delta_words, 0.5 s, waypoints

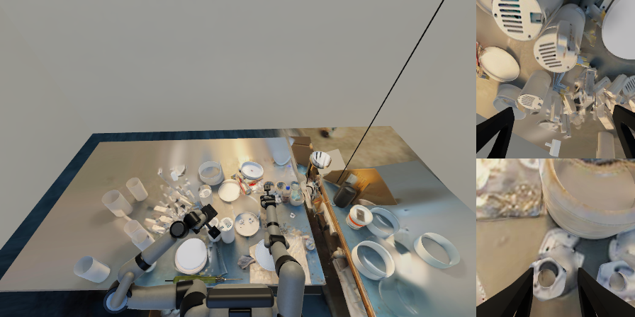R 175 1221 750, -3 79 62, 100 -1 6, 38. L -187 917 447, -1 94 35, -72 23 -65, 89. Camera 1234, -2 72 69, 100 2 0

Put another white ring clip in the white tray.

R right 1 away 3 tipaway 1 close 1
